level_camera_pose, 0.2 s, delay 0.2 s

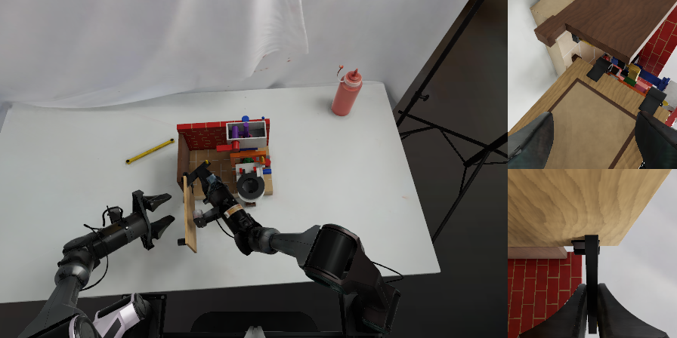R -146 751 342, -60 1 80, 0 -100 1, 7. L -234 776 250, 62 48 62, 0 -79 61, 61. Camera 940, -1 91 42, 100 1 0
R464688336440501580500400501007 L442694313562548562500421561061

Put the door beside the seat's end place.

R462688336440501580500400501000 L442694313562548562500421561062
